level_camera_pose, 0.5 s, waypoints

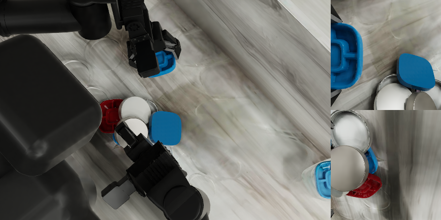R -74 1110 115, -28 85 45, -62 -52 59, 106. L -17 1112 313, 26 92 -29, -95 20 -24, 90. Camera 1201, 0 99 17, 100 0 0
R481778279472585545438448559106 L496778328526592471405520476090

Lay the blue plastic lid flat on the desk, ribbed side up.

R481778279472585545438448559107 L495785329512598487402509480075
